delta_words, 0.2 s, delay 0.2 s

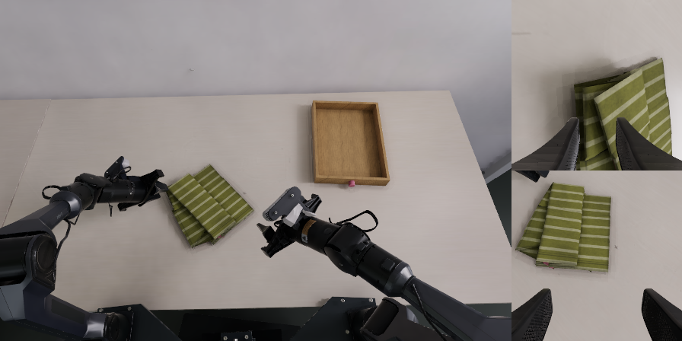R 32 692 240, -51 71 49, 69 1 72, 71. L -282 819 360, 44 82 35, 74 -56 37, 28. Camera 887, -1 89 46, 100 1 0

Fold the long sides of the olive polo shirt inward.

R right 0 tipaway 0 close 1 L left 21 up 26 near 17 tipaway 3 cw 8 tipleft 6
